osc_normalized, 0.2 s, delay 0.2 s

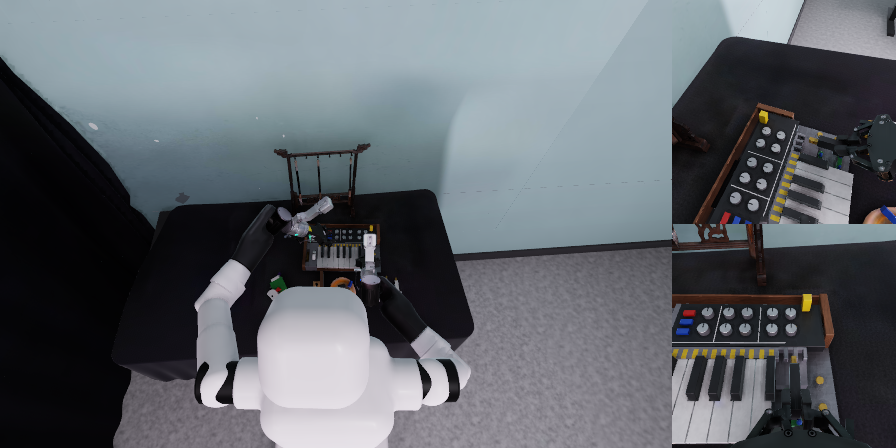R 510 -139 78, 81 -4 -58, -4 -100 1, 10. L 566 1 132, 22 -66 -72, -95 -31 0, 30. Camera -148 -30 1257, 57 1 -82, -1 -100 -1

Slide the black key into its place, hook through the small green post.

[-0.001, -0.001, 0.002, 0.000, 0.000, 0.000, 1.00, 0.000, 0.000, 0.000, 0.000, 0.000, 0.000, 0.15]
